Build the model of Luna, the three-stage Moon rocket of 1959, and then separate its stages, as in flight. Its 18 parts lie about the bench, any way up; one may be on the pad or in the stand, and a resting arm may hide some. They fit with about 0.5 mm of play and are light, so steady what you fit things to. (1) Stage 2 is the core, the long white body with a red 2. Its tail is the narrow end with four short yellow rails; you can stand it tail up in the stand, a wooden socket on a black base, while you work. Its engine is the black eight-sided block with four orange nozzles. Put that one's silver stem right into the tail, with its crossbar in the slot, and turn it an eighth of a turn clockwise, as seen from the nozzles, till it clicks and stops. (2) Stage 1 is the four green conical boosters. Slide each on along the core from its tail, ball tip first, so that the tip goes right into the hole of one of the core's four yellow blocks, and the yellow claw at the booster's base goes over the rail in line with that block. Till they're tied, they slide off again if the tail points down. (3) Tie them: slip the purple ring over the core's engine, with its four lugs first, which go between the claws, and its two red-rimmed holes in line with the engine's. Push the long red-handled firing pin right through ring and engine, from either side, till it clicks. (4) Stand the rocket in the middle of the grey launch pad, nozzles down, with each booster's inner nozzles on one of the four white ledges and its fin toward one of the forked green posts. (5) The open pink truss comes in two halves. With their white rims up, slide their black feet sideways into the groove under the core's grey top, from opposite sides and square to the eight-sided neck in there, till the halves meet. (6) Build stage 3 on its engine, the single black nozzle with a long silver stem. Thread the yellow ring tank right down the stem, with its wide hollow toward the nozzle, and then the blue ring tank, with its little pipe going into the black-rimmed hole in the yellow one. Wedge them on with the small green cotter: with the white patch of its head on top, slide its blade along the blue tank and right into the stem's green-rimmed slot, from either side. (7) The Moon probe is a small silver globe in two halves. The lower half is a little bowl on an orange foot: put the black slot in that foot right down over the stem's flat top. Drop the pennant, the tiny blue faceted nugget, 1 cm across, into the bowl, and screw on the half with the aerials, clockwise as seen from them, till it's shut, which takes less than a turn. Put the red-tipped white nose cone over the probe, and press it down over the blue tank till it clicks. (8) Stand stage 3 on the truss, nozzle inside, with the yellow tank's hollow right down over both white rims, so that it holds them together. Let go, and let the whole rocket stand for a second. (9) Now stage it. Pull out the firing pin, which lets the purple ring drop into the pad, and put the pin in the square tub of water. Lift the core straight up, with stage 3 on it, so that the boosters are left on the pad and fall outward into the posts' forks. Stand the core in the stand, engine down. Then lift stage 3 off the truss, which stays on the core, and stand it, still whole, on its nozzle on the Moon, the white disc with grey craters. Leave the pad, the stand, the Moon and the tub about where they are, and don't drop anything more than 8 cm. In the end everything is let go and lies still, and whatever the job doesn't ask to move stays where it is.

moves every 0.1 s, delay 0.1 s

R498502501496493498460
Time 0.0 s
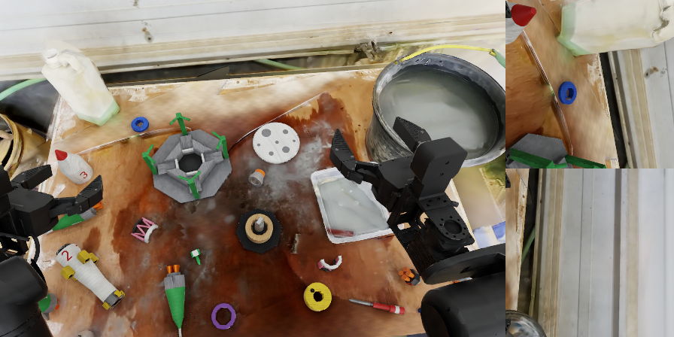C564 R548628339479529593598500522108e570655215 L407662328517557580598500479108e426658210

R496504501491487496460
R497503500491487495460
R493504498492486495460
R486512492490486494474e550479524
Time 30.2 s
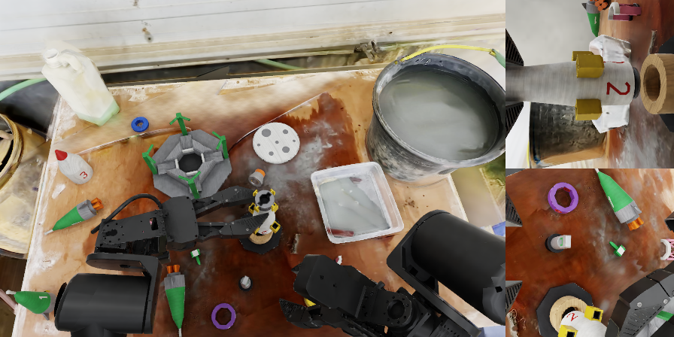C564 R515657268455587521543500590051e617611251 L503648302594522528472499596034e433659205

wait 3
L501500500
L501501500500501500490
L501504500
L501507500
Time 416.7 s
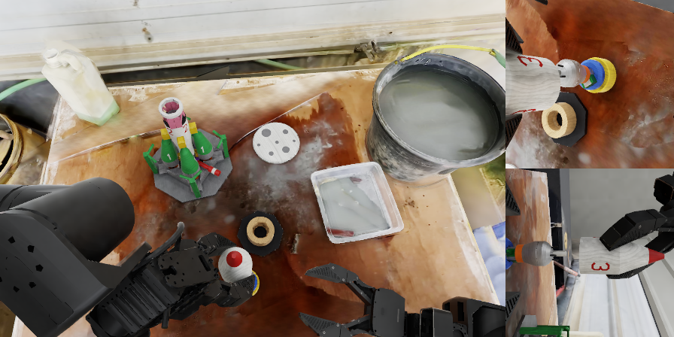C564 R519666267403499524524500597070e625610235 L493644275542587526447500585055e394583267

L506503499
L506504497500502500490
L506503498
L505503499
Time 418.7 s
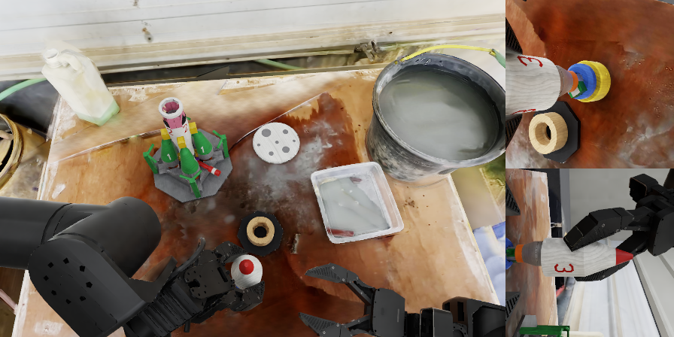C564 R519666267403499524524500597070e625610235 L497657275543586526449499586055e397592269

L499513500
L498514499
L499508499
L499507499
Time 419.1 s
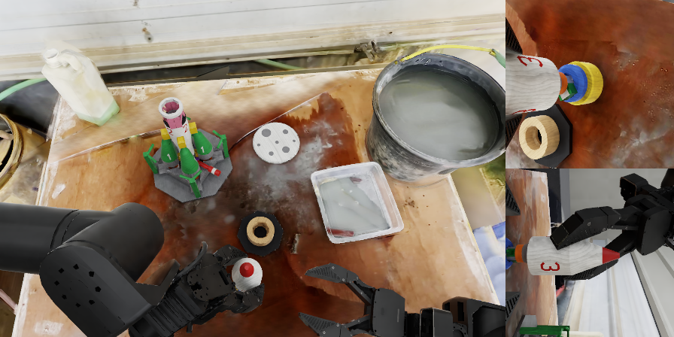C564 R519666267403499524524500597070e625610235 L497661274543586526449499586055e397595268

L499507500
L499508500
L499508500
L499508500
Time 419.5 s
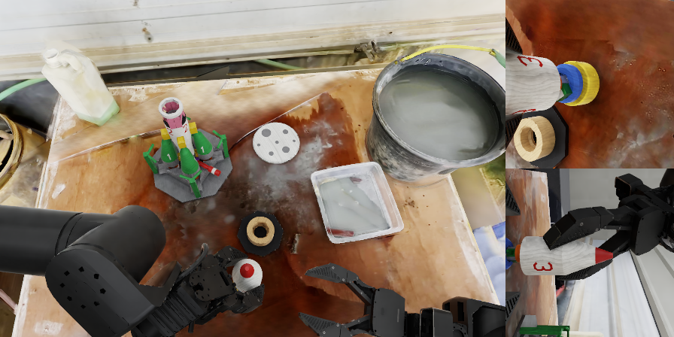C564 R519666267403499524524500597070e625610235 L498663274543586526449499586055e397597268

L499508499
L498505500
L499502499
L499501501
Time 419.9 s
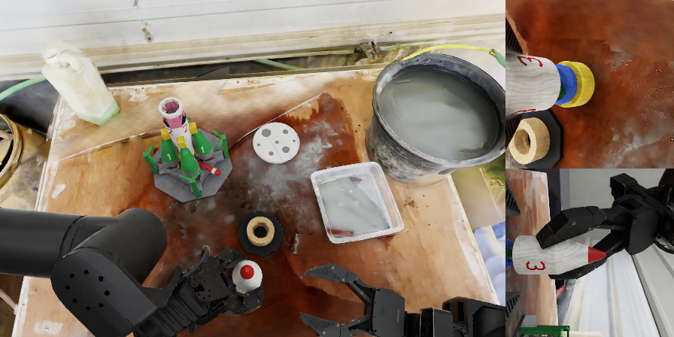C564 R519666267403499524524500597070e625610235 L497665274543586526449500586055e397598267

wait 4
L497501499
L496500499
L497503498
L499506499
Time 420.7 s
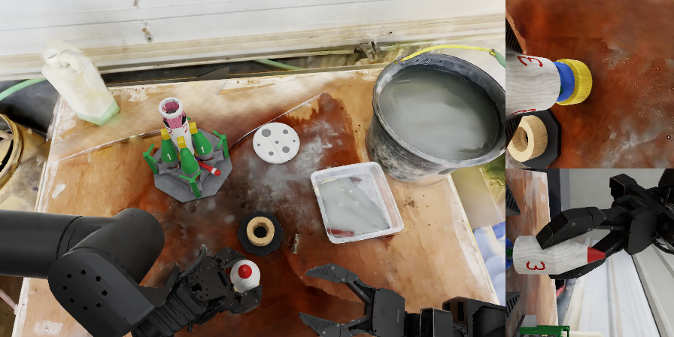C564 R519666267403499524524500597070e625610235 L497666274543587526449500586055e396598267

L500509498
L500511498
L500512499
L500510499
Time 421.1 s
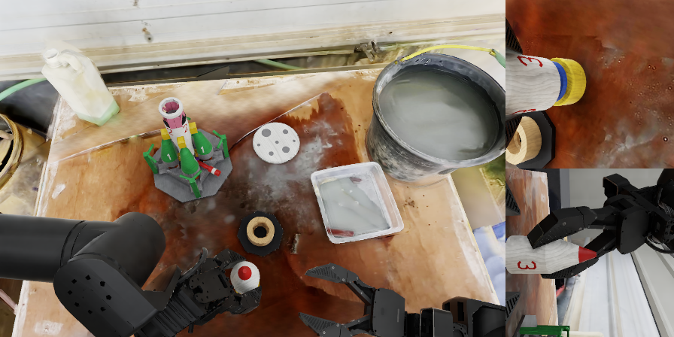C564 R519666267403499524524500597070e625610235 L496669274543586526449499586055e396600266

L499508499
L499507499
L499509499
L498510500
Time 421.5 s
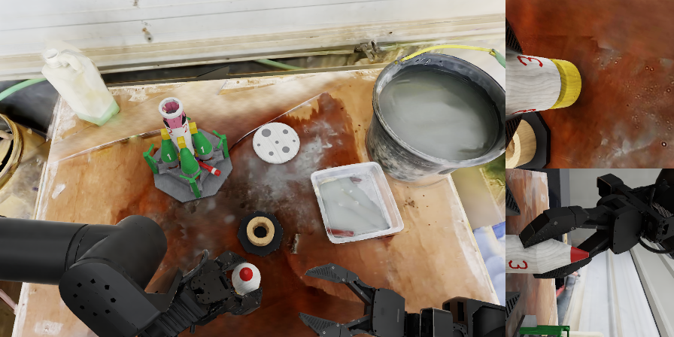C564 R519666267403499524524500597070e625610235 L497672274543586526449500586055e396602266

L499507500
L499503500
L499502499
L499502499
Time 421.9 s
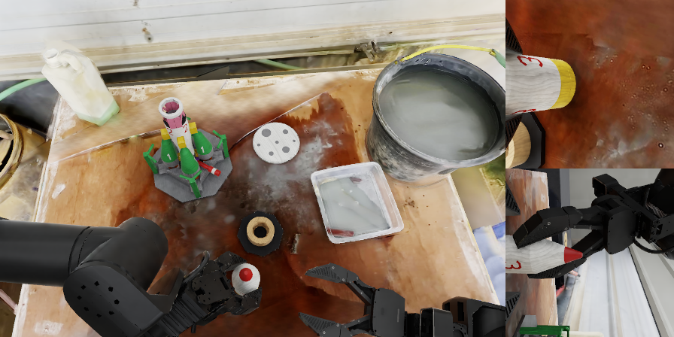C564 R519666267403499524524500597070e625610235 L497674274543586526449500586055e396603265

L499502499
L499502500
L499502499
L499502499
L499502500
L499502499
L499502499
L499502500
L499502499
L499502499
L499503499
L499505499
L499504499
L498504499
L498501499
L498498499
L498494499
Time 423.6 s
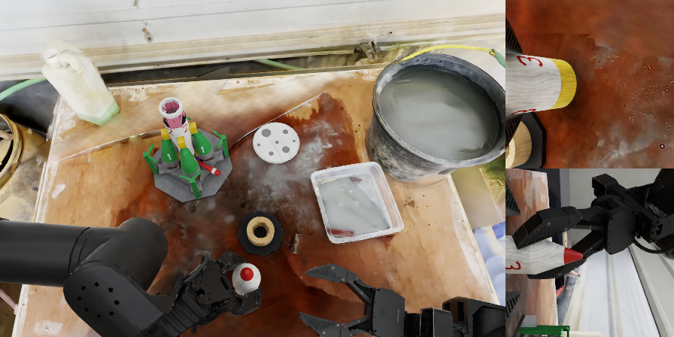C564 R519666267403499524524500597070e625610235 L497674274544586526449500586055e396603265

L499489500
L500485502
L501484502
L501490502
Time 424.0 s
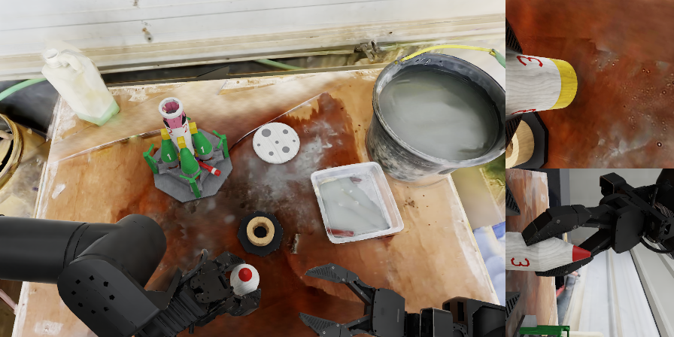C564 R519666267403499524524500597070e625610235 L496670273543587525449501586055e396601266

L501495503
L501497501
L501498501
L501498501
L501498501
L501498501
hold
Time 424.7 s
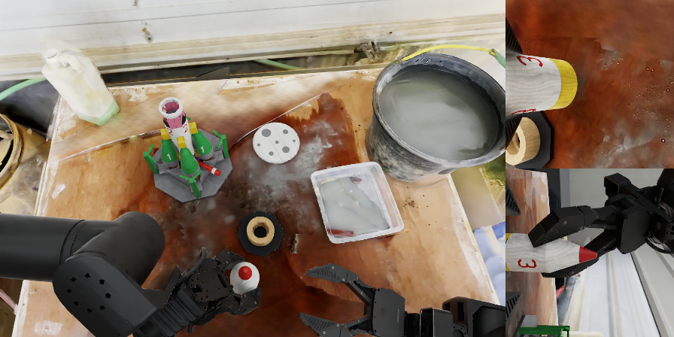C564 R519666267403499524524500597070e625610235 L496668274543587525449500586055e395599266

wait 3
R493488517501505502500 L496478504501499498490
R487476534501510503500 L492455509502497495490
R484473536502509503500 L492452515503495496490
R485477530502507502500 L493461514502495499490
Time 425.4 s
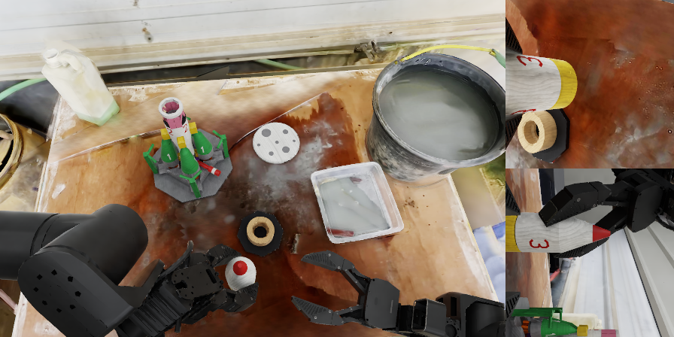C564 R516661276405497532532500595070e625609235 L494658275545585527447501585055e392594265

R486480528502507502500 L493465513501496500490
R491487517501504502500 L495478511501497499490
R488488517501504502500 L494478513502496499490
R485487523501505502500 L492473513500495500490e495476496
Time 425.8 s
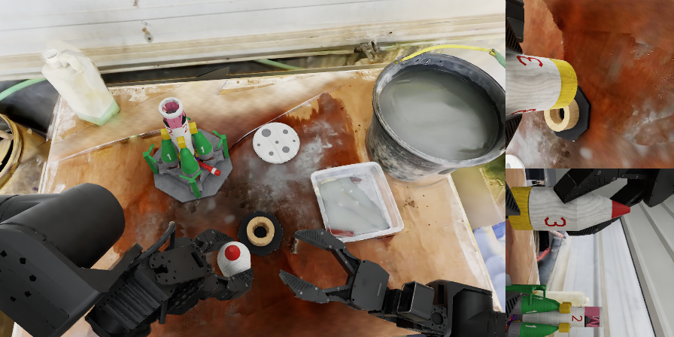C564 R511655285409495540541499591070e624609237 L492646279544584530443501582055e390586263

R481481527502506503500 L491466518501494500490e495472495
R488488517501504502500 L494478514501496500490
R487488516501503503500 L494480515501496500490
R484489524501504502500 L491474517500494500490
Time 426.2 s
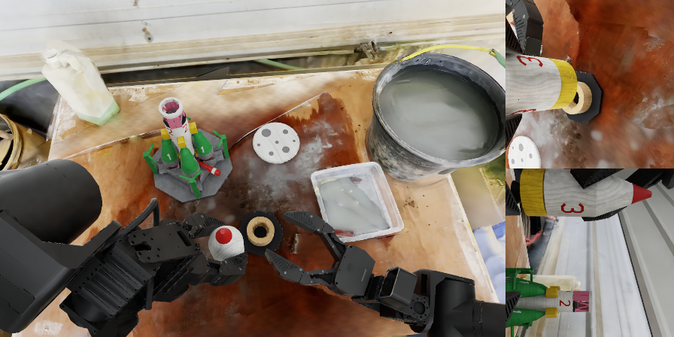C564 R506651293412493547547499588070e622612240 L489635283542585532439501579055e389578262

R480485528502505503500 L490468523501492500490
R487488517501503502500 L494480516501495500490
R486490516501502502500 L494482518501495499490
R482490522501504502500 L491478521500494500490
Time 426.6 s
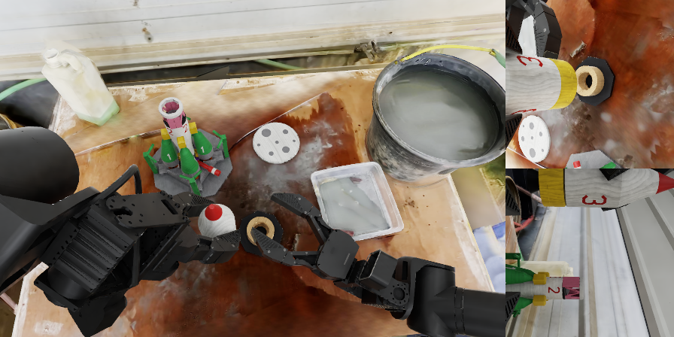C564 R500647302415490552552499585070e619615244 L486626289540585536433500574055e388572261

R479487527502505503500 L489472528501492500490
R486491516502503502500 L494483518501494499490
R486493517501503502500 L493486519500494499490
R482493523501504502500 L490483525500493500490
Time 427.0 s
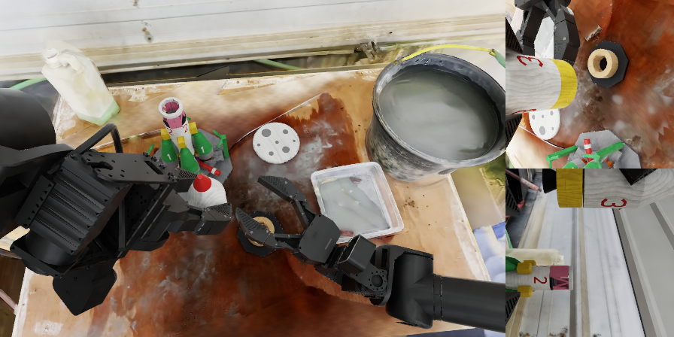C564 R493644310418487556557499582070e614620248 L482618297537584539427500569055e388568260

R478488527502504503500 L489479532500491500490
R486492517501502502500e488512505 L494488519500495500490
R485494517501502502500e486513505 L492490521500494500490
R482495522501504502500 L490489528500492500490
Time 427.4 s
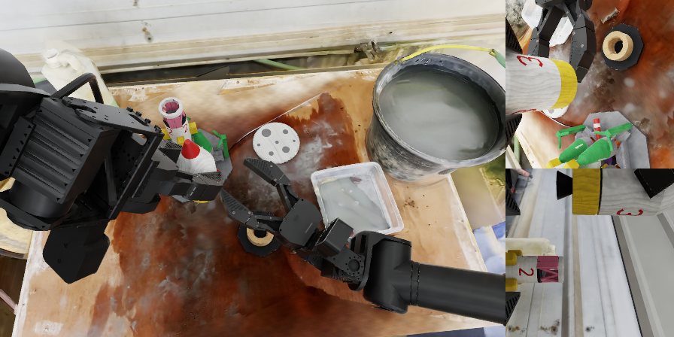C564 R487641318421484560560499580070e608624252 L479612306533584542421500562055e390565260

R476492526502504503500 L488485535500491499490
R485494517501502502500 L493491521500495500490
R485496516501503502500 L492494522500494500490
R481497522501504502500 L490494528499492500490
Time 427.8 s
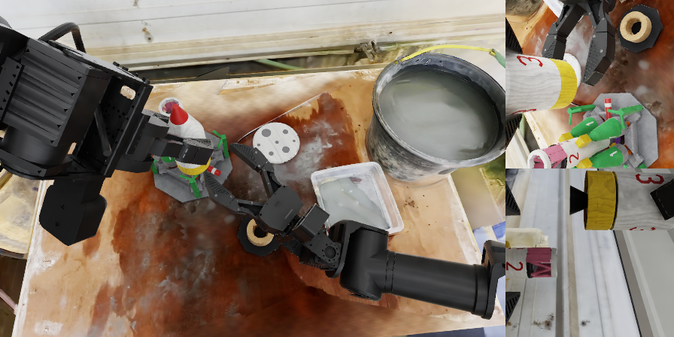C564 R479639326425481563564500577070e600629255 L475607316529584545416500554055e392563261

R474494525502504503500 L486492536500490500490e508491503
R485495517501503502500 L492495522500494500490e505493501
R484497515501502502500 L491497522500495500490
R479499521502503503500 L488498529500493499490
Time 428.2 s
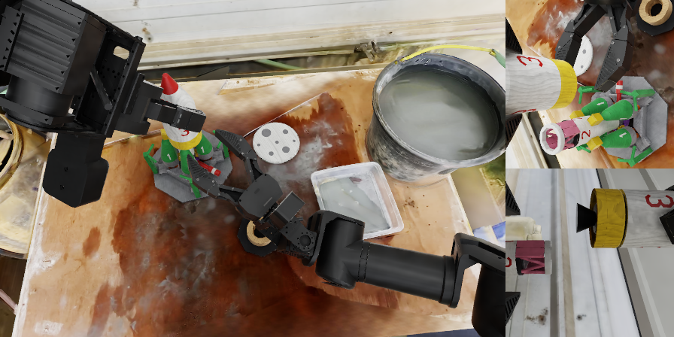C564 R472639334428478566568501574070e590634259 L471605327524584548411500546055e394561263

R473497524502504504500 L485498535500490499490
R483498515501503502500 L491501521499494500490
R494497505 L492503518499495500490
R500499502 L490504521499495500490
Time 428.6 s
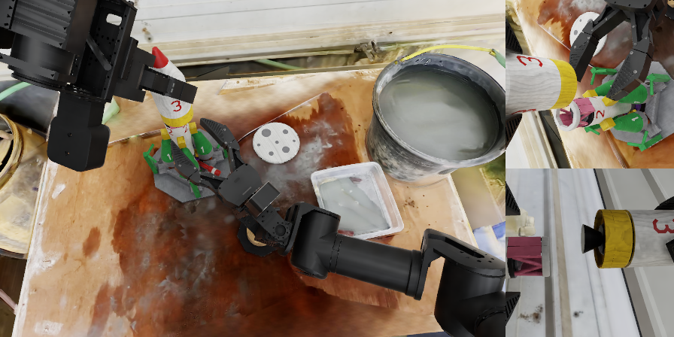C564 R464638340432475569570502571070e580637261 L466604337520584550407500538055e397561265

L489504521499494500490
L493503514500496499490
R499498500 L494505511500497500490
L494506509499497499490
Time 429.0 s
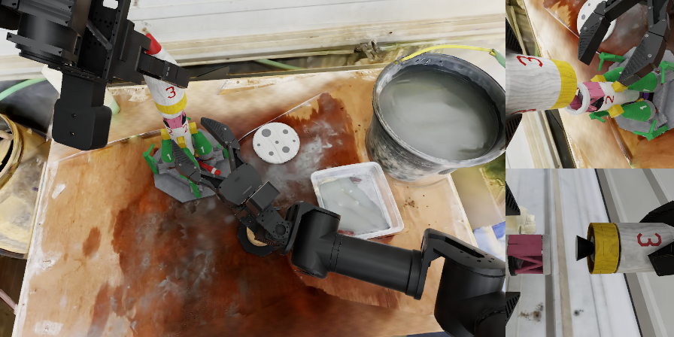C564 R465638341432475569571502571070e580637261 L463605343517584551405500532055e399561267

L494506509499497500490
L495505507
L496505506500498500490
L496505506
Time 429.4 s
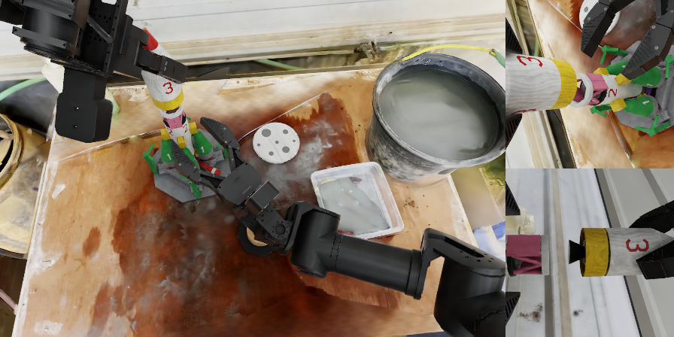C564 R464638340432475569571502571070e580637262 L461606346515584551404499529055e400562268

L496505506500498499490
L496504506500497499490
L497503504
L497501502
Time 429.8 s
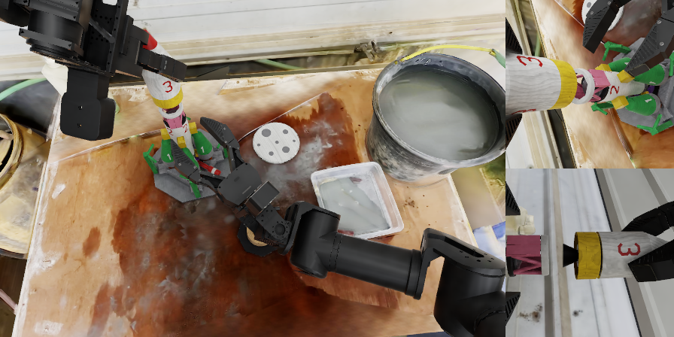C564 R464638340432475569571502571070e580637262 L460608348515584552404500527055e400563268

L498501502
L498501501
L498501501
L498501501
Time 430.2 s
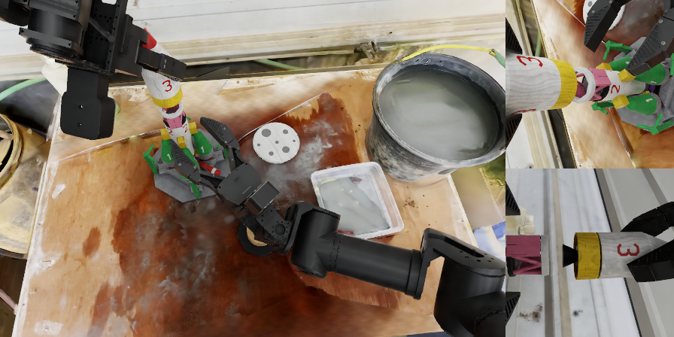C564 R464638340432475569571502571070e580637262 L460608349514584552404500526055e400563268

L498501501
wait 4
R494497508501500499500 L500504499
R489494514502501499500 L500506498
R490493514 L501506498
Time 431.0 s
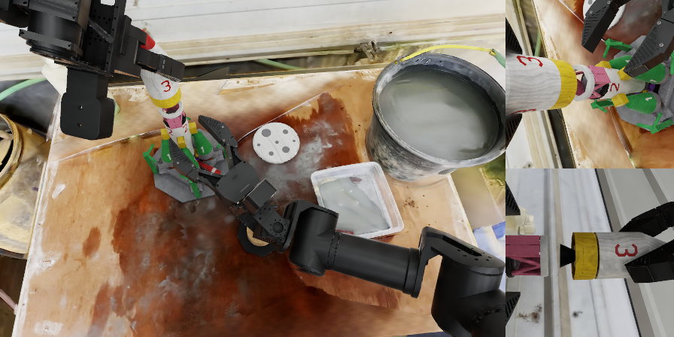C564 R463637342432475569571501571070e578637262 L459609349514584552403500526055e400563268

R492496511 L502505499
R493498510 L501505499
R493498508 L501505499
R494499507 L501504500
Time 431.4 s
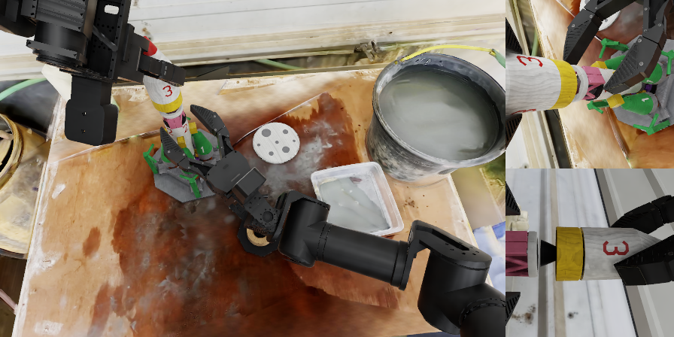C564 R459635346432474569571500570070e574636265 L459611348514584552403500526055e399565268

R496499506 L501503500
R497500504 L501504500
R498500503 L501505499
R499501502 L502506499
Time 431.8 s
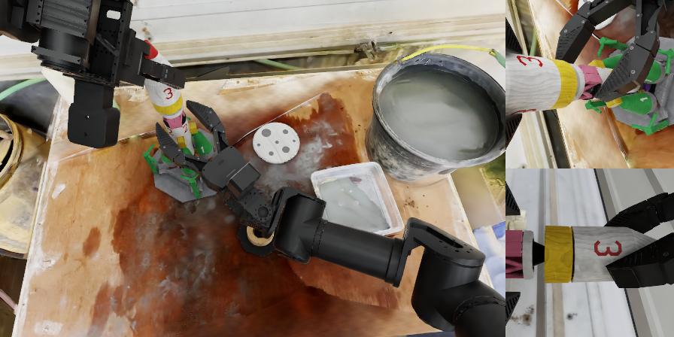C564 R457635348432474569571500570070e572636265 L459613348514584552403500526055e399565268

R500501502 L501504500
hold
hold
R500501501500500499460 L502499499
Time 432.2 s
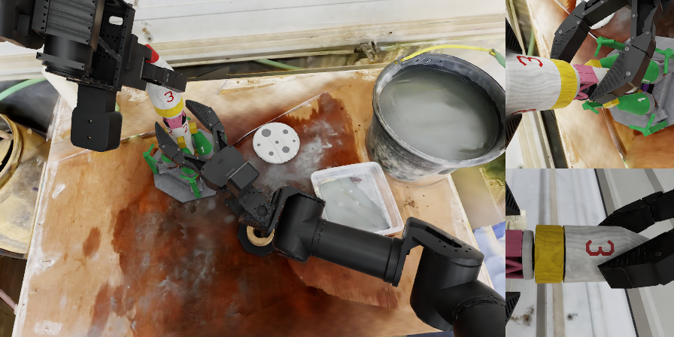C564 R457635348432474569571500570070e571636266 L459615348514584552403500526055e398566268

R500501501500500499460 L502499499
R500500500500500500460
R501500500500500500460
R501500500500500500460
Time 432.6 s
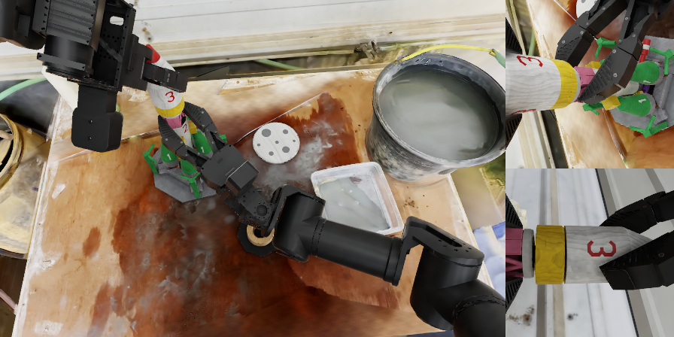C564 R457635349432474569571500570045e571636266 L459615348514584552403500526055e398566268

R500500500500500500460
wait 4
L499500500
hold
L499502500
L499504500
L499505500
L500505500
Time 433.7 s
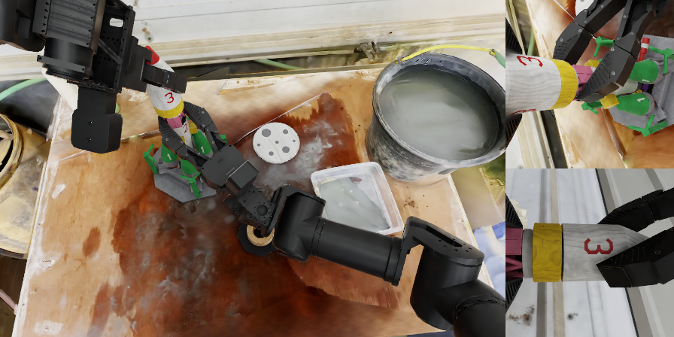C564 R457635349432474569571500570045e571636266 L459615348514584552403500526055e398567268

L501506500
L500506500
L500504500
hold
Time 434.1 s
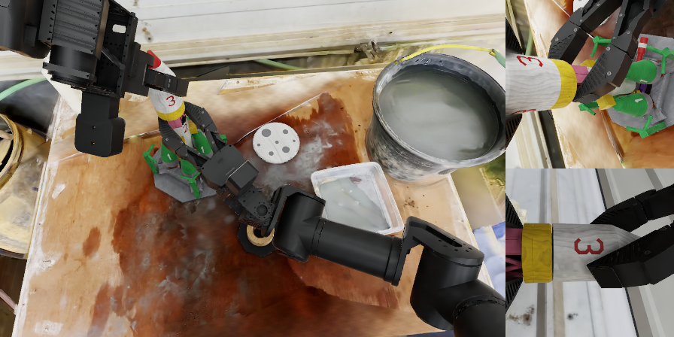C564 R457635349432474569571500570045e571636266 L459617348514584552403500526055e397568268

hold
hold
R500500500500500500518 L500501500500500500518
R500500500500500500518 L500501500500500500518
R500500500500500500515 L500501500500500500516
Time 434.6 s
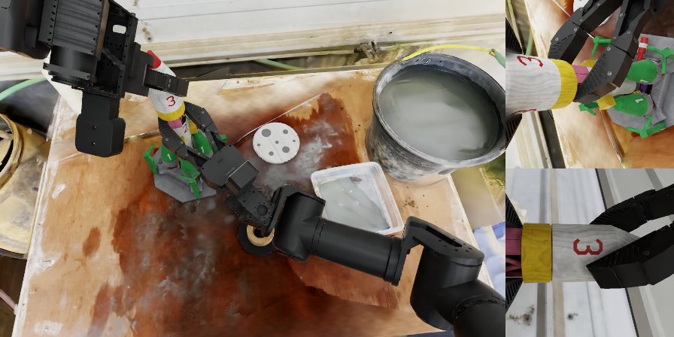C564 R457635349432474569571500570050e571636266 L459617348514584552403500526060e397568268

R500500500500500500507 L500501500499500500508
hold
hold
hold
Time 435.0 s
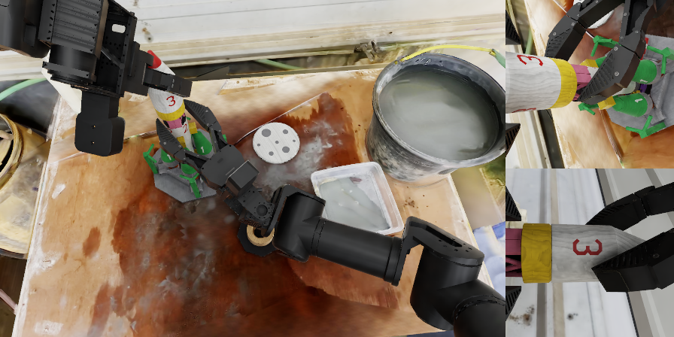C564 R457635349432474569571500570060e572636266 L459618348514584552403501526072e397568268

hold
R506496493 L499488496
R513492486 L497476492
R516491483 L496468493
R515492483 L495469493
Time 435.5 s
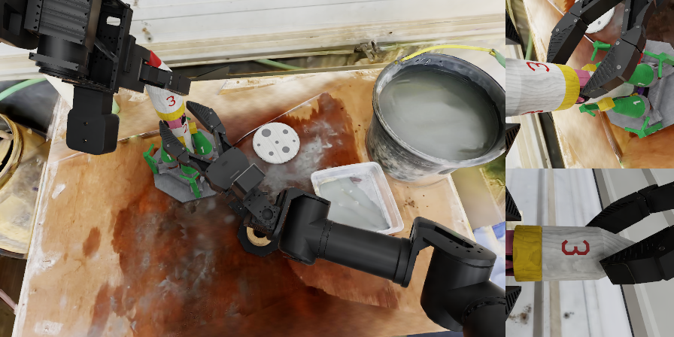C564 R460632345432474569571500570061e576635265 L459612346515585551404501527072e398565267

R509495490 L495481497
R509496491 L496484497
R510495490 L495483495
R510495489 L496480496
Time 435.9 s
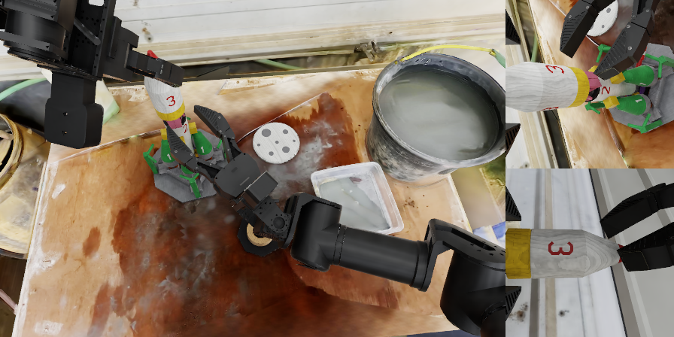C564 R464629341432474569571500570061e582634264 L459604343515585551404501527072e397561266

R505498494 L496488498
R502501498 L497491499
L497491498
L497490498
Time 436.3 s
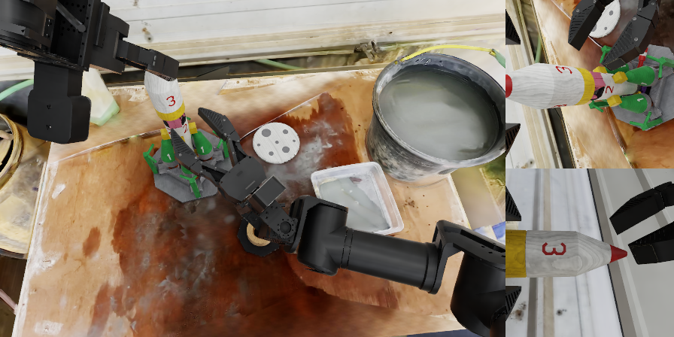C564 R466628339432474569571500570061e585633263 L458599342515585551404501526072e397559264

L498492498
L498493499
L498493499
L498492499
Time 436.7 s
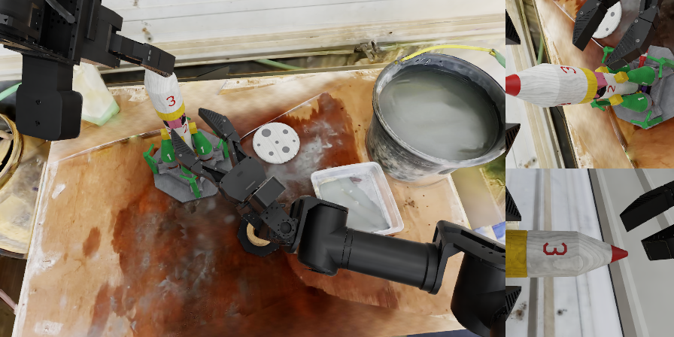C564 R466628339432474569571500570061e585633263 L457596341515584551403501526072e398557264

L499493499
L499496500
hold
hold
